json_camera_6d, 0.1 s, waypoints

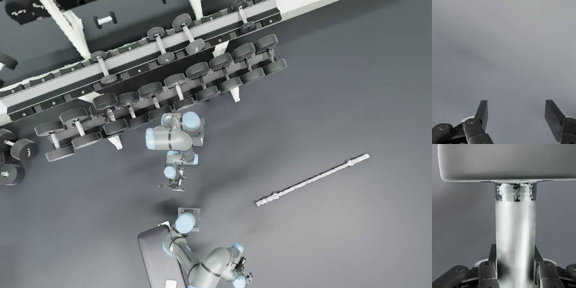R -288 278 1865, 9 29 95, -99 -6 11, 34. L 176 889 1736, 10 7 99, -60 80 0, 62. Camera 2266, 0 -21 -98
{"right": {"position": [-0.288, 0.278, 1.865], "rotation": [-0.089, 0.955, -0.282, -0.992, -0.058, 0.115], "gripper": 0.034}, "left": {"position": [0.176, 0.889, 1.736], "rotation": [0.791, 0.599, -0.125, -0.603, 0.798, 0.004], "gripper": 0.062}}

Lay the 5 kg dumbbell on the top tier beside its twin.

{"right": {"position": [-0.336, 0.244, 1.838], "rotation": [-0.225, 0.931, -0.287, -0.970, -0.185, 0.159], "gripper": 0.000}, "left": {"position": [0.176, 0.889, 1.735], "rotation": [0.790, 0.599, -0.131, -0.604, 0.797, 0.004], "gripper": 0.062}}
